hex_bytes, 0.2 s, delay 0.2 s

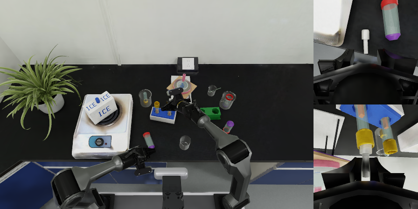R 59 832 596, -37 64 67, -91 -10 -40, 11. L -106 903 335, -8 92 38, 97 0 23, 43. Camera 998, -1 82 57, 100 2 0

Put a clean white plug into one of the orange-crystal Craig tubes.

80D7FD807803806808FE3800800800800800800821
